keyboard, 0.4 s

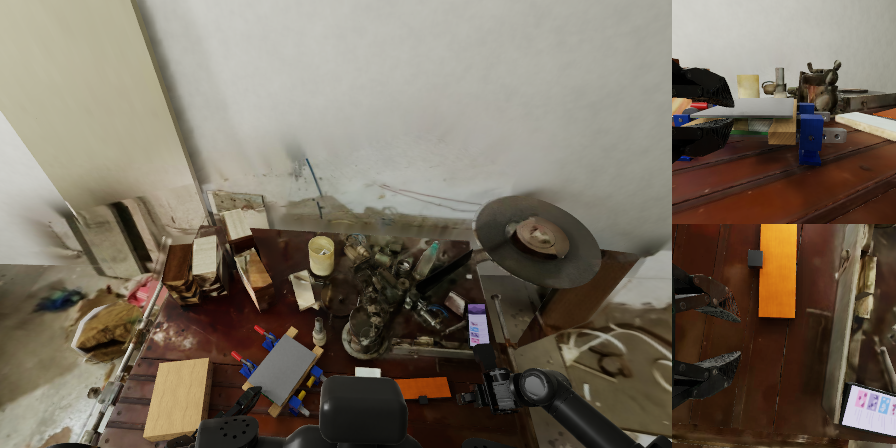R 424 1153 324, -2 98 20, 100 1 7, 39. L -232 1142 346, 55 23 80, -13 97 -19, 14. Camera 1226, 1 74 68, 100 -1 0

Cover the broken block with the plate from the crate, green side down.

L> a18 r56 s28 z5
